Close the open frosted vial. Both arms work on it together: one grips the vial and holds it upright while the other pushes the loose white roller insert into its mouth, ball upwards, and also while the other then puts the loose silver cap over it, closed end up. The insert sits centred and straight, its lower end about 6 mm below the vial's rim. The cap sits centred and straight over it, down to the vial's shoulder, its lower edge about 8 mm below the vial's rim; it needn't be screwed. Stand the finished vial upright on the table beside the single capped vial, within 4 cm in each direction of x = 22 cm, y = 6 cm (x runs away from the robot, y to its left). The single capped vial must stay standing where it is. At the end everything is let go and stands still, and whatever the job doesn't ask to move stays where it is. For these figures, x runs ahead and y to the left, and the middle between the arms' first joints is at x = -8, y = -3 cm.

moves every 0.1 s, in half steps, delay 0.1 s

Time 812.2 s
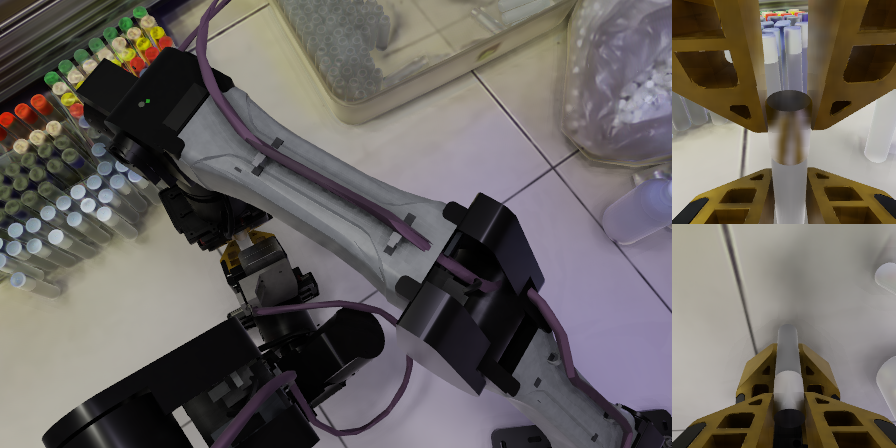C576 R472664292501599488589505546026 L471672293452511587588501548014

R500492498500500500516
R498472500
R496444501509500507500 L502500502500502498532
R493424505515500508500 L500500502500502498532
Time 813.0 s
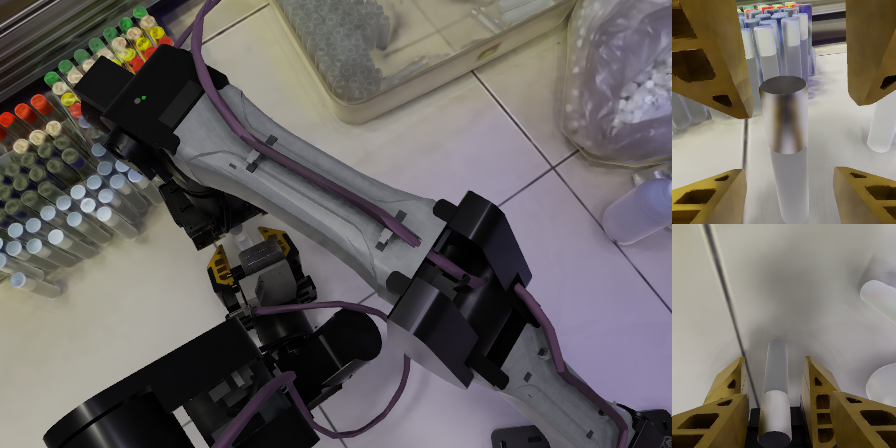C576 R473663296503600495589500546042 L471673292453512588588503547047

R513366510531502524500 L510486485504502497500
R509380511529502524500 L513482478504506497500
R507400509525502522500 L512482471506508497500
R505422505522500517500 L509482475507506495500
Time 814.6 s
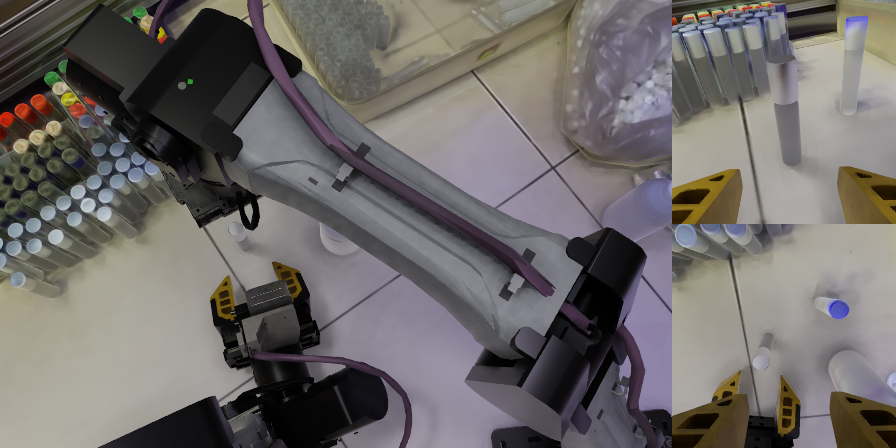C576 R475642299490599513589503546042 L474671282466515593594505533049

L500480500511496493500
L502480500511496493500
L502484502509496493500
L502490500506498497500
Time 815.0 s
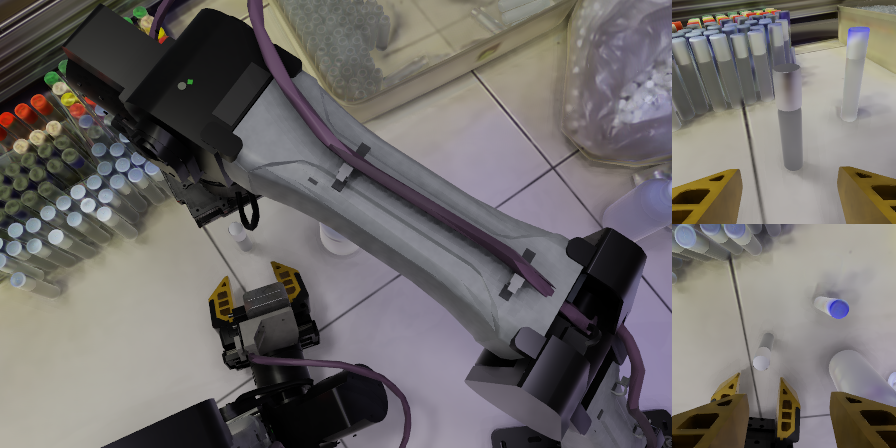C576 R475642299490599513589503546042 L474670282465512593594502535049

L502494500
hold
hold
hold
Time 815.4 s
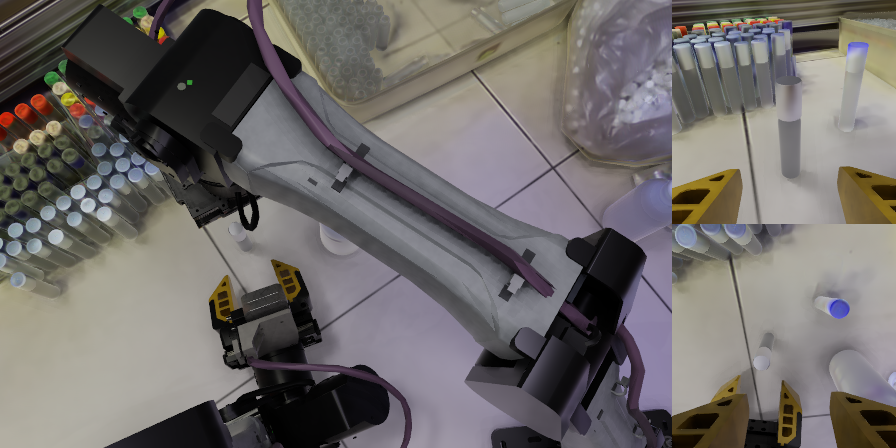C576 R475642299490599513589503546042 L475668282465510593593499535049

L500504500
L500504500
L498504500
L498504500
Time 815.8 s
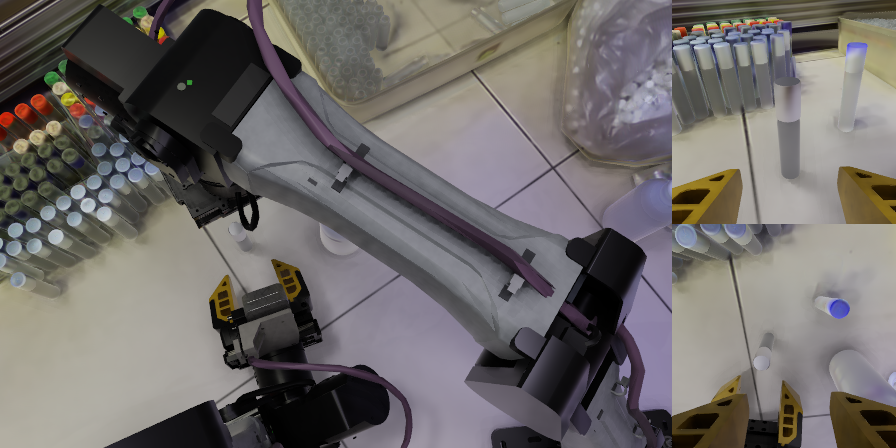C576 R475642299490599513589503546042 L475668282465510593594500535049

L498504500
L500504500
L500504500
L500504500
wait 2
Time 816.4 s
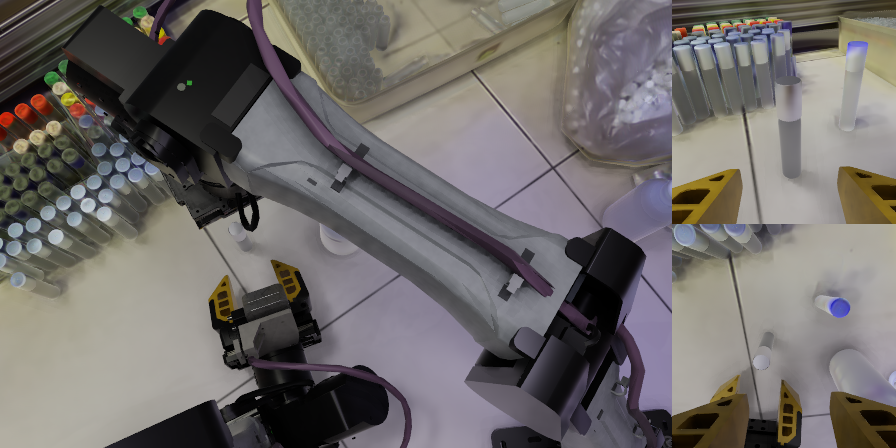C576 R475643299490599513589503546042 L474669282465510593594501535049

hold
hold
hold
hold
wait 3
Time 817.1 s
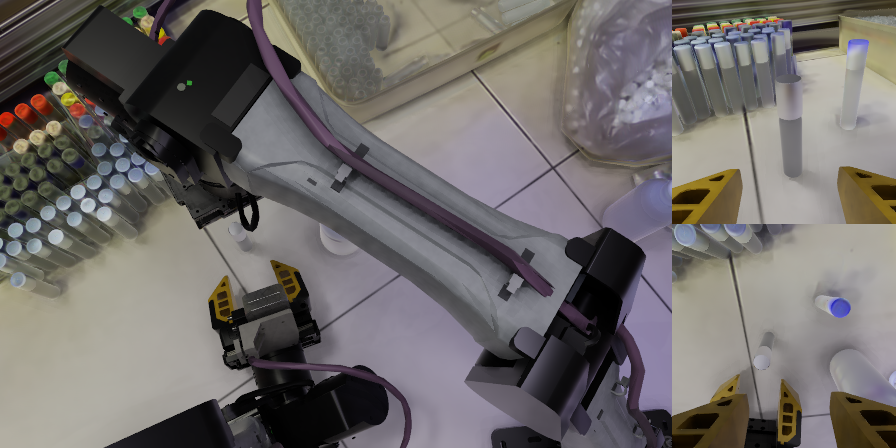C576 R475643299490599513589503546042 L474669282465510593594501535049

hold
hold
hold
hold
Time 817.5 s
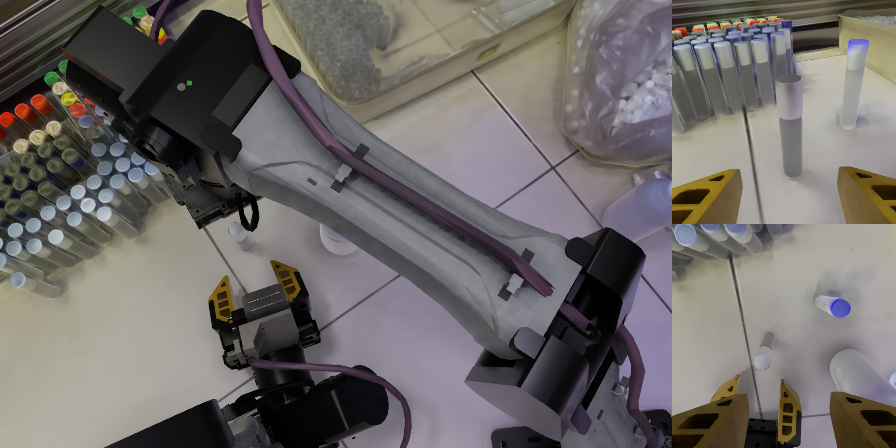C576 R475643299490599513589503546042 L474669282465510593594501535049

hold
hold
hold
hold
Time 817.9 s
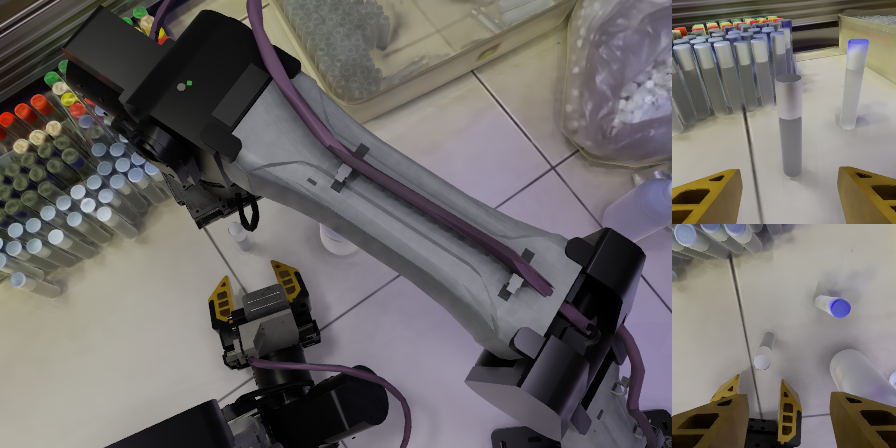C576 R475643299490599513589503546042 L474669282465510593594501535049

done
